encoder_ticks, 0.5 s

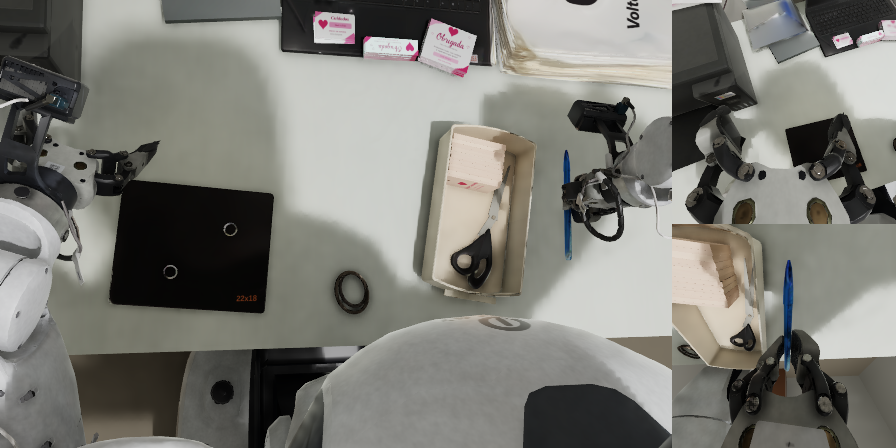R joints 51 -49 -83 -120 59 29 22, 294 -307 103, -1 -1 -100, -7 -100 1, 9. L joints 110 -79 -122 -134 51 -30 -61, 353 341 208, 78 -23 -58, -30 -95 -1, 120. Camera 143 189 861, 15 -18 -97, -2 -98 18
2628,1493,1108,685,2725,2376,2297,9,3298,1150,659,523,2623,1704,1352,120

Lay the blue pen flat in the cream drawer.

2427,1505,1395,616,3322,2554,1791,0,3298,1150,659,523,2623,1704,1352,120
